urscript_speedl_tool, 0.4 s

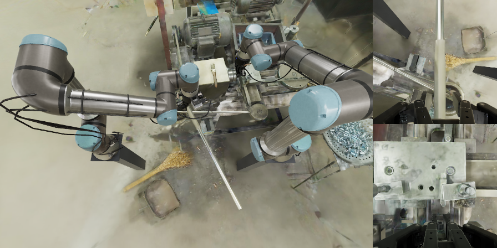R 283 922 648, 0 100 -1, 15 -1 -99, 14. L 5 892 425, 0 100 0, -90 0 -43, 48. Camera 1846, -2 94 34, 100 2 0

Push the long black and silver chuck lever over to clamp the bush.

speedl(in_tool([0.000, 0.000, 0.000, 0.00, 0.00, 0.00]), a=5) # right
rq_move(254) # right
speedl(in_tool([-0.001, 0.004, 0.054, 0.00, 0.00, 0.02]), a=5) # left
rq_move(137) # left
